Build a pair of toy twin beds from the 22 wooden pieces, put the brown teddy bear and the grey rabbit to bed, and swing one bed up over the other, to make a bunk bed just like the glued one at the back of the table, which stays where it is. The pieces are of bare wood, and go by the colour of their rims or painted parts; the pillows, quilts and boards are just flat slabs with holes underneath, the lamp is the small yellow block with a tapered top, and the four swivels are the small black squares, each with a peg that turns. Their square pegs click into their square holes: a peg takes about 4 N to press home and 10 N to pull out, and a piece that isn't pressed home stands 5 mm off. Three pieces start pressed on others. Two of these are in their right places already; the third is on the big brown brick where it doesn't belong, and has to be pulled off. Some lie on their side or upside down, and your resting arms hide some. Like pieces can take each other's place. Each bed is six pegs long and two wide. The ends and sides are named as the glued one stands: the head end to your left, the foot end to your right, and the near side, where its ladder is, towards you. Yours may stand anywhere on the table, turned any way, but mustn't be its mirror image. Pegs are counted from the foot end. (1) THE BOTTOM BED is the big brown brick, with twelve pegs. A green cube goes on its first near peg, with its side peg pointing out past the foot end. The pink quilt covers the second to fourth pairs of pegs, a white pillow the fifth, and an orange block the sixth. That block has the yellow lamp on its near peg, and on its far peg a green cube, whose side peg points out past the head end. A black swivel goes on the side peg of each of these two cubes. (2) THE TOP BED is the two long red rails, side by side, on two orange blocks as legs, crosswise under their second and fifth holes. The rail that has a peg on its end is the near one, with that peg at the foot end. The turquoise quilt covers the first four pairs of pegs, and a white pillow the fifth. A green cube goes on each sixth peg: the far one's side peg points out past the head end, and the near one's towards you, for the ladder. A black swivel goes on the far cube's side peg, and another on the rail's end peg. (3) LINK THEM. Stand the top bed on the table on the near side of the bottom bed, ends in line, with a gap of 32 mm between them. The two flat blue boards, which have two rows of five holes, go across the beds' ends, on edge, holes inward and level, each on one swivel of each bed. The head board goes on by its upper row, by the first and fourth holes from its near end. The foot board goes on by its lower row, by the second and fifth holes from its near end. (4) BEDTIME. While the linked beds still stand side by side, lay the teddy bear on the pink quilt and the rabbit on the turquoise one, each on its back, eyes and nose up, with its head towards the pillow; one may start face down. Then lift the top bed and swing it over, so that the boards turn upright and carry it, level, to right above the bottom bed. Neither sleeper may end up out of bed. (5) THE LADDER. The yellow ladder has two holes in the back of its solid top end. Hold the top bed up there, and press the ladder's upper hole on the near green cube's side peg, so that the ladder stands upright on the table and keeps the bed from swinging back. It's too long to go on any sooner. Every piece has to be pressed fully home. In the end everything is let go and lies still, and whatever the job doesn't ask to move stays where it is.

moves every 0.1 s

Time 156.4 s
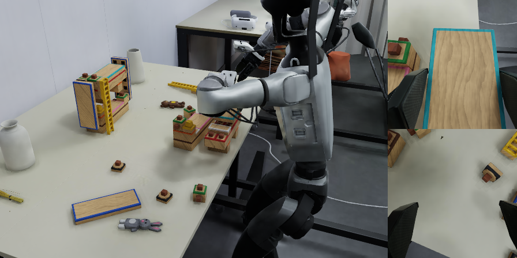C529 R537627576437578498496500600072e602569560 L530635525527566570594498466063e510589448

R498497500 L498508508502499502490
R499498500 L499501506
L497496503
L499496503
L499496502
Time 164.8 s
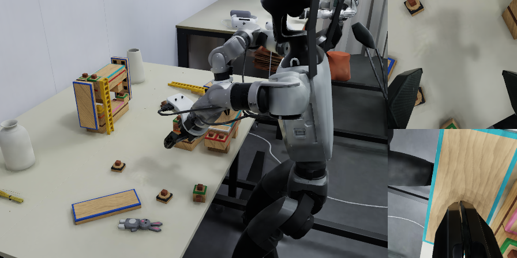C529 R526637519516597481402519511000e546583557 L489628462456577546574501568074e545575418

R498493498499500501500
R498489498
R499487499
R501482501
R501477501
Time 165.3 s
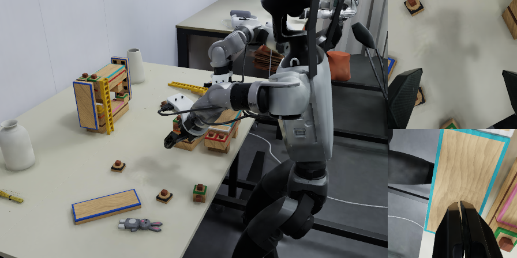C529 R524631520514597482402516510000e546580557 L489628462456577546574501568074e545575418

R502479500
R502484500
R502492500
R501496500
hold
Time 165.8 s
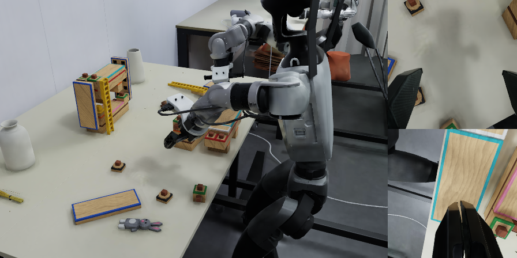C529 R524626520514597481402517510000e547576556 L489628462456577546574501568074e545574418

hold
hold
L504505494500507500500
L508510489500514500500
L514518479499526501500
L519523475499534501500
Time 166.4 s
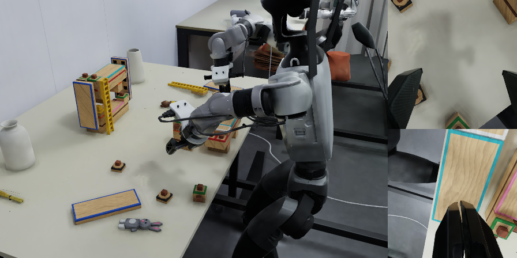C529 R524626520515597481402517510000e547576556 L492631458466577555585500553074e545575418

L522525471499537501500
L523526470499538501500
L524526471499537501480
L524525470499537500480
L520520474499530500489
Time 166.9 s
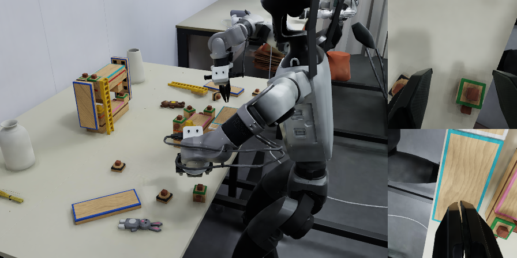C529 R524626520515597480402517511000e547576556 L501643447500577564600500500055e538579419

L515515477499523501500
L508506486500512501500
L504502493500505501500
L502500496
L502501498
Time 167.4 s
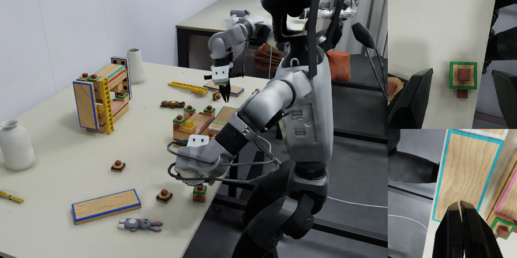C529 R525626520515597480402517511000e547576556 L504645443508577564599502485055e533583420

L502501498
L502501498
L502501499
hold
hold
